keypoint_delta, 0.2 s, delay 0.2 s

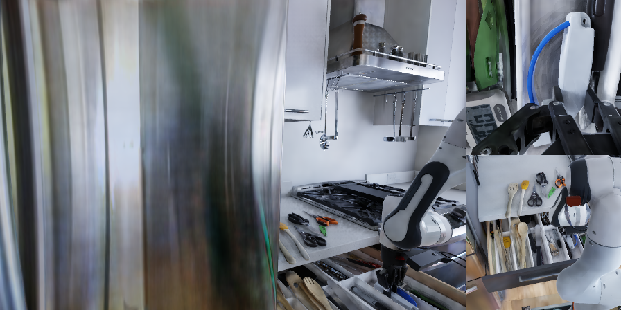R 552 540 723, -1 100 -1, -91 -2 -42, 27. Camera 427, 0 10 99, 100 -2 0

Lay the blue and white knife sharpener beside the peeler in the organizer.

R501508500481499493523500512
